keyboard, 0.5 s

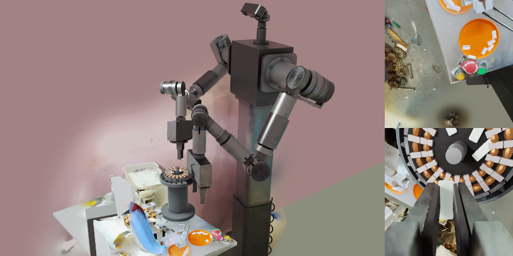R -53 733 1649, -2 96 -27, 48 25 84, 7. L 23 762 1361, -1 100 2, -32 -2 95, 80. Camera 1015, 0 34 94, 100 0 0

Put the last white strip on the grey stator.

R> d6 f23 s7 x7
